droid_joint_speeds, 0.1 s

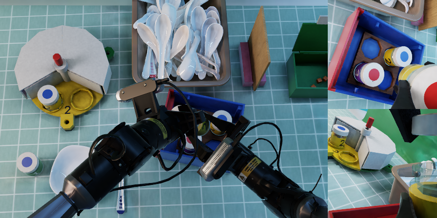R joints 34 93 -29 -13 -53 -20, 319 -31 176, 70 70 -15, 68 -59 43, 44. L joints -45 89 -77 4 43 -59, 317 6 232, 48 -40 -78, 9 -86 50, 46. Camera 53 40 1034, 33 0 -94, -1 -100 0

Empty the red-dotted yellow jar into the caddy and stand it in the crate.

[-0.02, -0.04, 0.00, -0.06, 0.06, 0.08, 1.00, -0.04, 0.02, -0.01, 0.10, 0.02, -0.18, 0.99]
